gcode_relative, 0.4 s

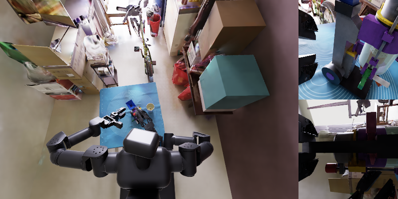R 337 47 334, 83 55 6, -55 83 1, 16. L 397 207 172, 57 -51 -64, -66 18 -73, 29. Camera 74 -34 1341, 35 0 -94, -2 -100 -1

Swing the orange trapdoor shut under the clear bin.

T1 G91 G1 X-0.5 Y0.4 Z-13.5 A0.0 B0.0 C0.0 S0.0
T2 G91 G1 X0.0 Y0.0 Z0.0 A0.0 B0.0 C0.0 S29.7
